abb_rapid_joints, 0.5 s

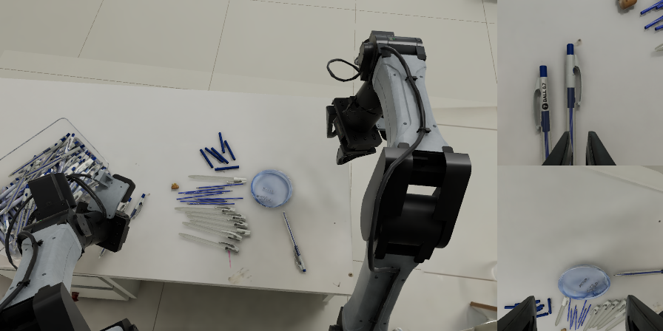R joints -7 116 104 -82 -13 72, 371 -200 138, -5 23 -97, -98 -18 1, 60. L joints 24 76 32 -26 24 43, 261 234 48, 46 -23 -86, -40 -92 3, 12. Camera -35 -16 839, 46 -1 -89, -2 -100 0
T_ROB_R: MoveAbsJ [-7.3,115.8,103.9,-82.4,-12.7,72.2], vmax, fine, tool0;
T_ROB_R: g_MoveTo 60.0;
T_ROB_L: MoveAbsJ [24.2,75.8,32.5,-25.9,23.6,42.9], vmax, fine, tool0;
T_ROB_L: g_MoveTo 12.0;

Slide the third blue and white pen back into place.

T_ROB_R: g_MoveTo 60.1;
T_ROB_L: MoveAbsJ [24.2,75.1,32.0,-25.0,22.6,42.5], vmax, fine, tool0;
T_ROB_L: g_MoveTo 12.2;
